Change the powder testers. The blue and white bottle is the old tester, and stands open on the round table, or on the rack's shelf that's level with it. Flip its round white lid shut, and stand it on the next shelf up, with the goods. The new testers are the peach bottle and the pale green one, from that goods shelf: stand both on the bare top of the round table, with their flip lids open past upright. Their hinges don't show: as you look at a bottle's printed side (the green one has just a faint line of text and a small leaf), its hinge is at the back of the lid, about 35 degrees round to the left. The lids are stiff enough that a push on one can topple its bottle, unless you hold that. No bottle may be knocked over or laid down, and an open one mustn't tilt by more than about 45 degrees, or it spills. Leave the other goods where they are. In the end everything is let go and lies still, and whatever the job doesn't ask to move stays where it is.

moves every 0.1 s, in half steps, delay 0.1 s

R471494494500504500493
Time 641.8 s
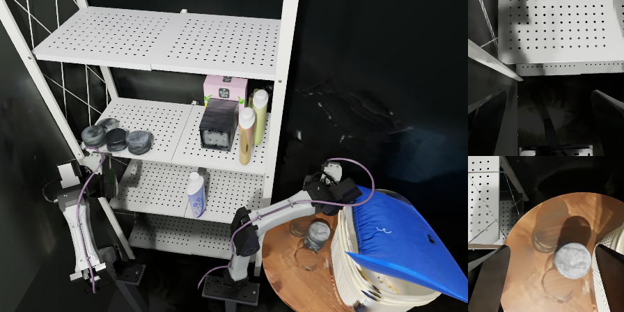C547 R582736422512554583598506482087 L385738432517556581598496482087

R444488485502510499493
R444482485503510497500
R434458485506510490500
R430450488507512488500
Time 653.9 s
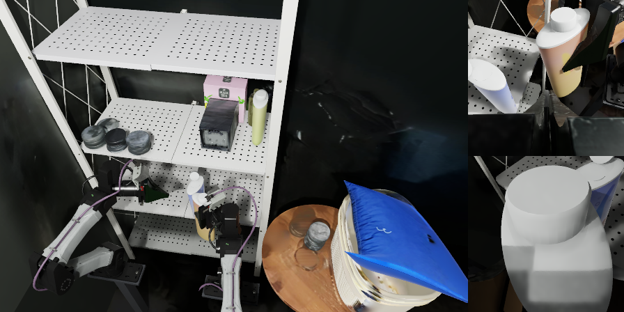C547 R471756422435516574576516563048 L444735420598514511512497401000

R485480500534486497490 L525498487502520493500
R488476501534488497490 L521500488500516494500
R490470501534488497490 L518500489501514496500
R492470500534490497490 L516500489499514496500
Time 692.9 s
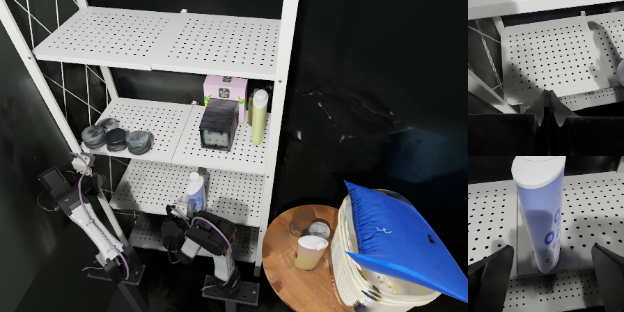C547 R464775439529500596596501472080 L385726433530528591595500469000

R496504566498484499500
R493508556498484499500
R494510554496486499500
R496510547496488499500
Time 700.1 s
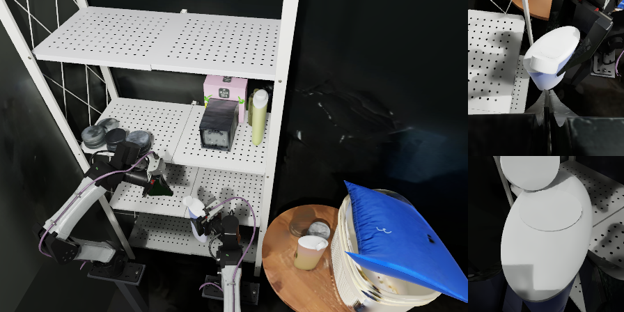C547 R466757417427502569569505573049 L449728416591541497497499400000

R504500505
R504504505
R503506503
R503508503
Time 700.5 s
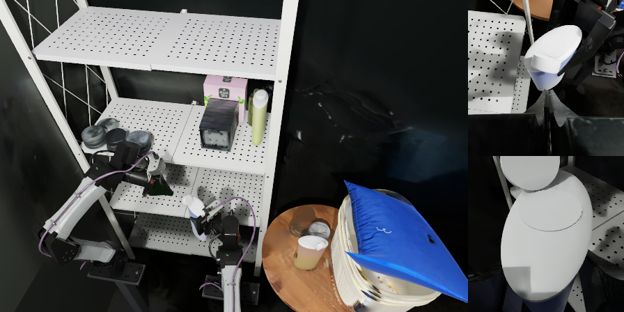C547 R466755417427500568568503573049 L449728416591541497497500400000

R503508503
R502508501
R502508501
R502508501
R502510501
R501510502
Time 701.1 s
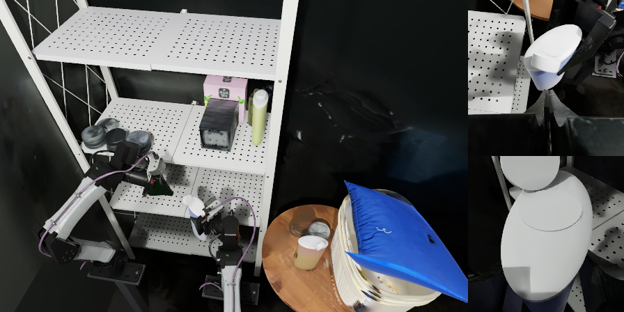C547 R467755418428500569569503572049 L449728416591541497497500400000

R501510502
R501510502 L505508503498504494500
R500508500 L512514505496510487500
R500506500 L519524509496516478500
L523532514494520472500
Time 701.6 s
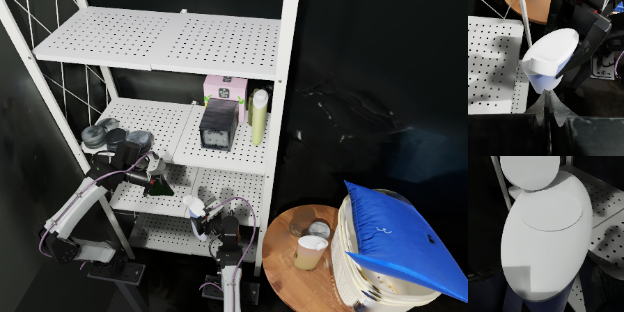C547 R467756418428500569569503572049 L450729416592538494494498400000

L527528515497524466500
L531522514499528461500
L529512506502522468500
L527502499500514479500
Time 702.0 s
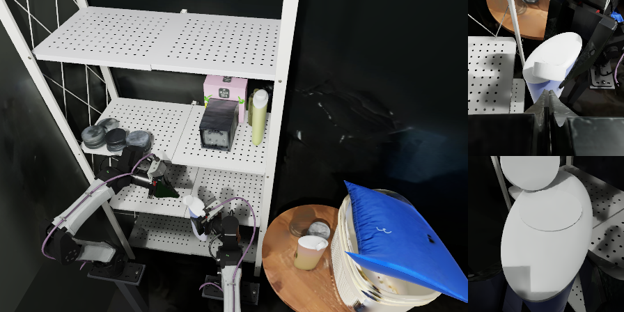C547 R467756418428500569569503572049 L454735418595525483483497401000

L523492494503506489500
L521496492500502494500
L521502488
L520504490494498502500
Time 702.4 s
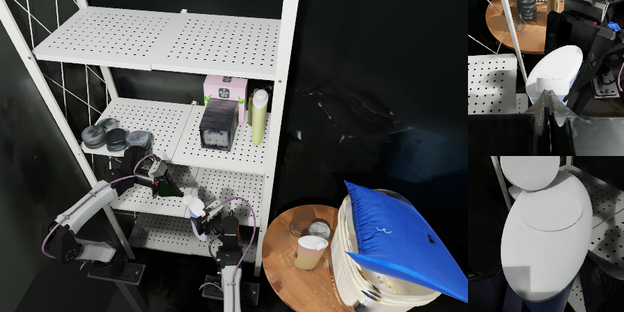C547 R467756418428500569569503572049 L458733418596518479478501402000

L523502492495496504500
L525500491494496508500
L526498495495494512500
L527496501496492516500
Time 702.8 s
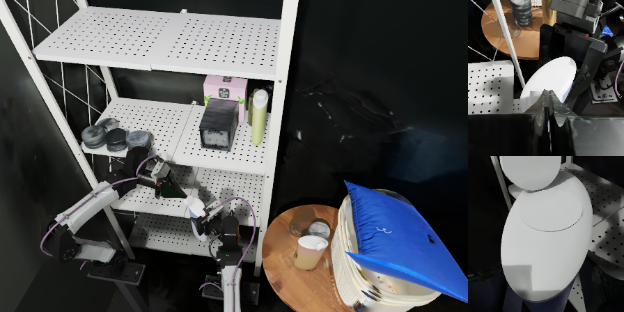C547 R467757418428501569569504572049 L462731415596517476475503403000

R500496500 L529504498496490522500
R500496500 L530514496495488526500
R500496500 L528530494495488528500
R498496499 L524540497498488530500
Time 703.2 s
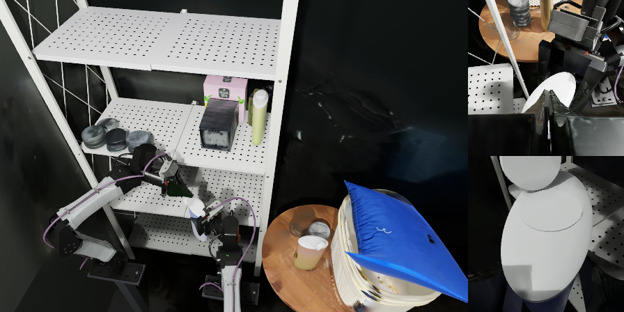C547 R467757418428501569569504572049 L468729414594522475474502403000

R498496499 L519548501500488531500
L518548503502488531500
L514552504504488528500
L510554506503490524500
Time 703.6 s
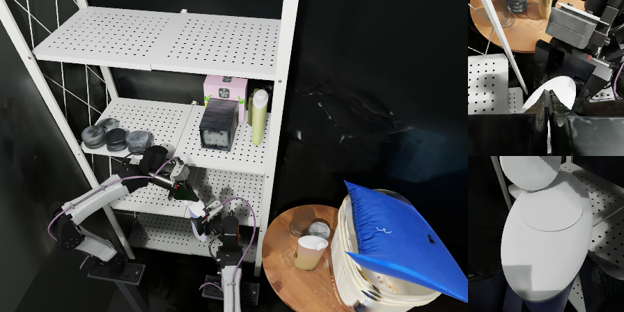C547 R467757418428501569569504572049 L472733412592533476475500403000

L504548507503490518500
L498542509502490514500
L496536507501492512500
L495536505499492511500
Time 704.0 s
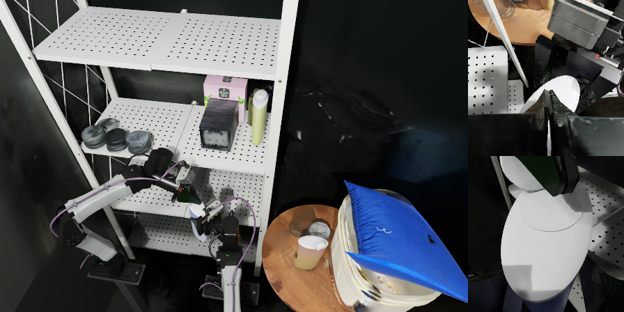C547 R467757418428501569569504572049 L474736412590537478477500403000

L493514506499494511500
L491494507499494511500
L485472506499494511500
L479454508500494508500
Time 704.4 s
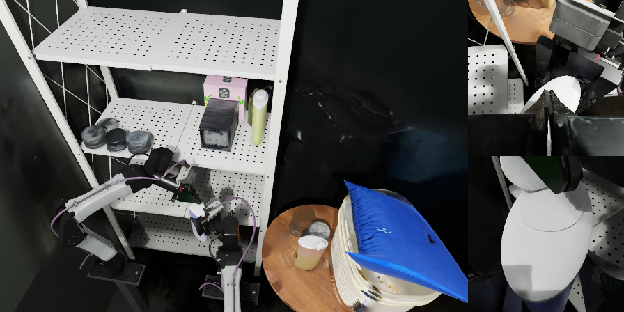C547 R467757418428501569569504572049 L474734412590538479477500403000

R502496499 L458468507498488509500
R500496500 L442492508497484511500
R500496500 L423508507493480512500
R502496501 L415502501496480509500
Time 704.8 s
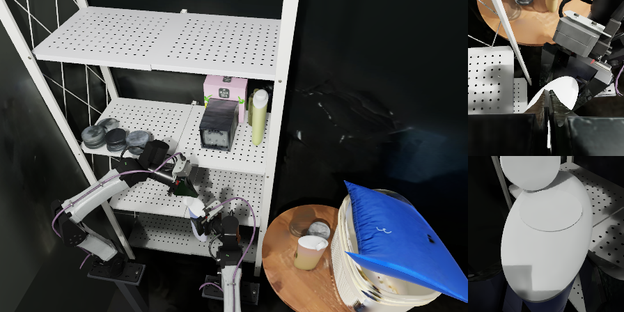C547 R467757418428501569569504572049 L470728414590539482480500402000

L422500495498482507500
L433510492496486509500
L446520492493488510500
L453524495493490510500
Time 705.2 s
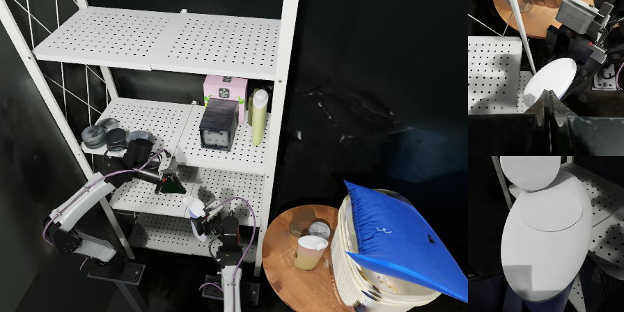C547 R467757418428501569569504572049 L461724415592538491489502401000

L458522491492490508500
L461518488494492508500
L463516487493494506500
L466516491493494506500
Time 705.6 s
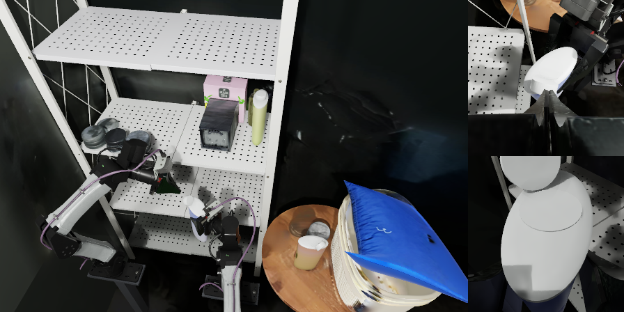C547 R467757418428501569569504572049 L456724415592539494493502400000

L466516491493494506500
L470516488493496506500
L476516488495496505500
L480516487495498505500
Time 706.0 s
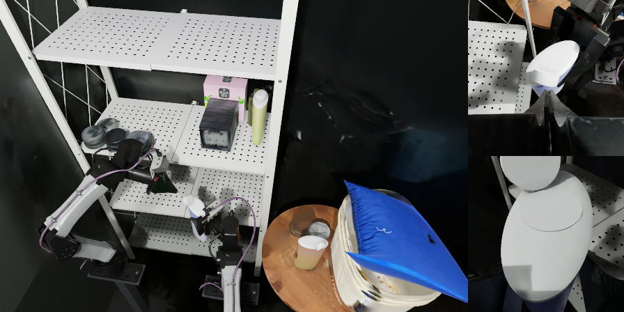C547 R467756418428501569569504572049 L453724416592540497496501400000

L484516488495498505500
L485518490495498505500
L485516490495498505500
L485516490495498505500
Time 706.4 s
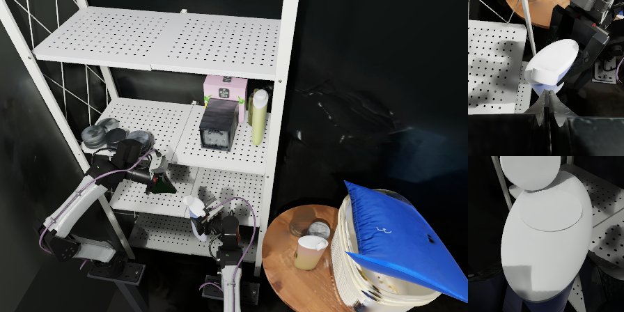C547 R467756418428501569569504572049 L453724415592540497496501400000

L487514491495498504500
L492512494
L498508499
hold
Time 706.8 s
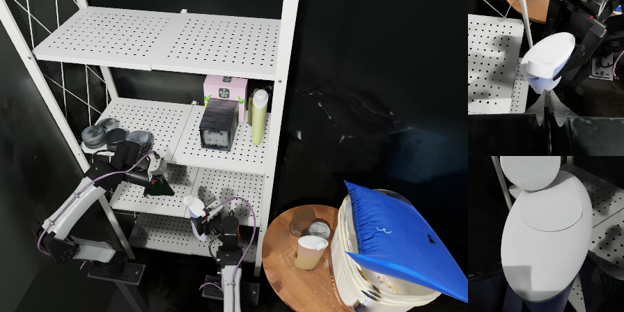C547 R467756418428501569569504572049 L451726414591541496496499400000

hold
hold
L504510507498506494500
L508520512498510486500
L514530519498516478500
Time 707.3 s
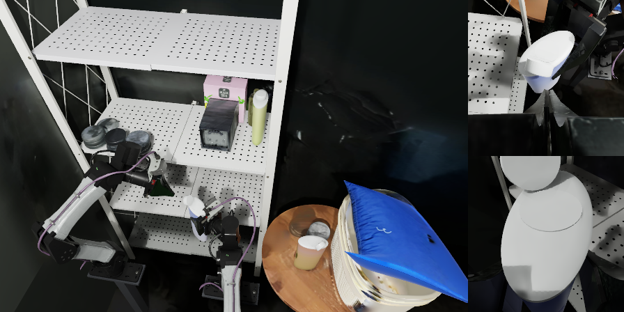C547 R467756418428501569569504572049 L451728414591541495496497400000

L522524521503522466500
L529516523508528456500
L532510526513532451500
L533492516516526460500
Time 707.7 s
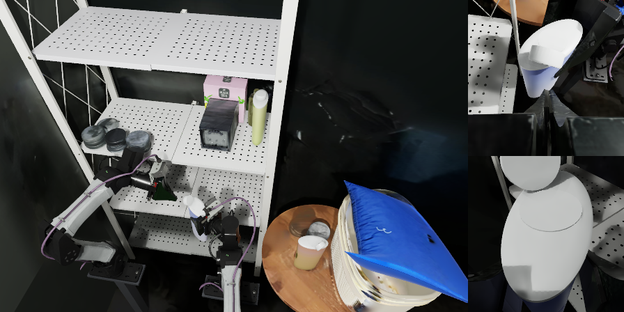C547 R467756418428501569569504572049 L452739417594532487490489401000

L535480507519520470500
L537474500515512479500
L538482496509508487500
L539482491506506492500
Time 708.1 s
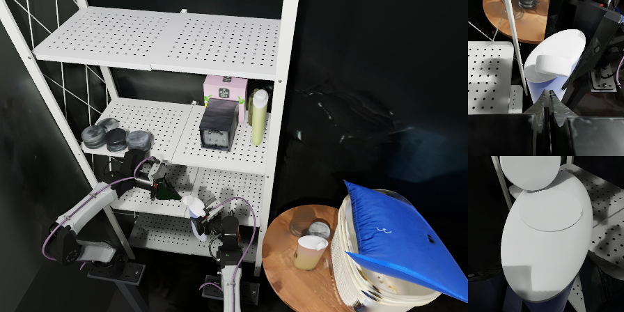C547 R467756418428501569569504572049 L455739419596521481481496402000

L538482496505502495500
L535484500505498496500
L537486504503496497500
L537484504504496501500
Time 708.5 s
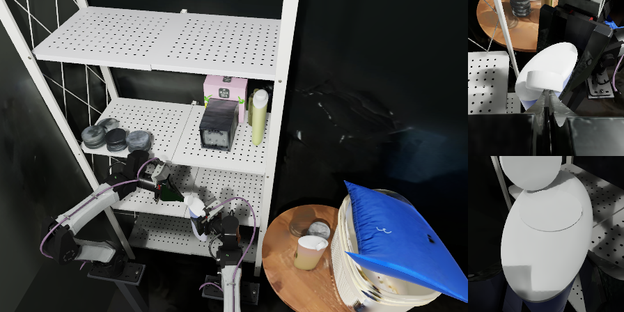C547 R467756418428501569569504572049 L459737416596519478478497403000

L535484505505496503500
L533482507504496505500
L527482509503496503500
L527486507502496506500
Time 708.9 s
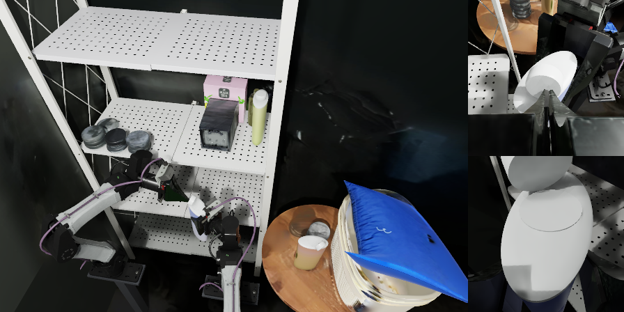C547 R467756418428501570570504572049 L463736415595520478478499403000

L526488503502496508500
L528488503503496510500
L522492504502496508500
L516498506502496506500
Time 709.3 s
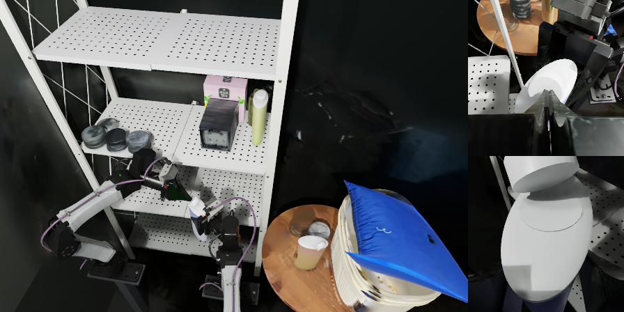C547 R467756418428501570570504572049 L465734414595522478478499403000

L510500507502496506500
L510500507501496504500
L510500507
L512500507
